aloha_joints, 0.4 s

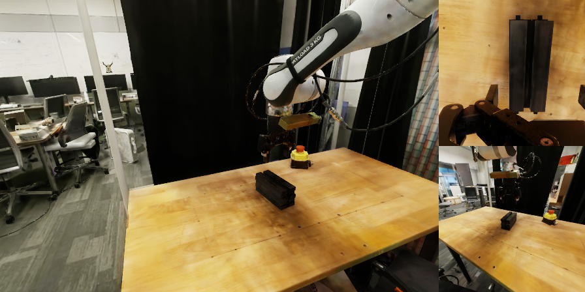R joints -21 11 14 -119 -4 130 2, 572 -69 159, 0 0 -100, 12 99 0, 85. Camera 94 485 488, 78 -51 -35, -56 -83 -4
[-0.359, 0.188, 0.249, -2.081, -0.075, 2.265, 0.043, 1.00]

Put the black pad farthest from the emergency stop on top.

done
